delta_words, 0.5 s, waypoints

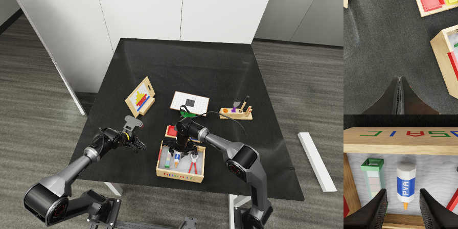R 45 902 389, -12 98 -14, 98 10 -15, 39. L -150 809 413, 22 88 41, 89 0 -46, 0. Camera 999, 2 82 57, 100 -2 0

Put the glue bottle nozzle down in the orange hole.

R right 3 down 30 away 1 tipnear 2 tipright 2 open 1 L down 1 ccw 1
